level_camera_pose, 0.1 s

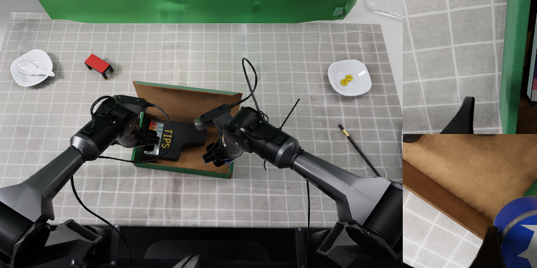R 51 729 214, -8 99 8, 88 3 48, 53. L -191 760 250, -8 99 9, 98 9 -16, 70. Camera 856, -2 94 34, 100 2 0
R513682303492599508588503548053 L452690313492599509598509484070

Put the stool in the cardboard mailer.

R506684304493600507588503548041 L445688316493599508598509480100
